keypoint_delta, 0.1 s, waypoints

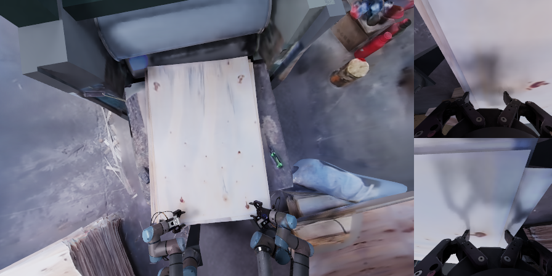R 329 1274 -414, -64 77 -1, 7 5 -100, 88. L -166 1269 -475, 64 77 3, 1 -5 100, 88. Camera 1390, 0 99 10, 100 0 0

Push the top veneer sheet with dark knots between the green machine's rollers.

R500501500500499501500499501 L500501501500501500501500500
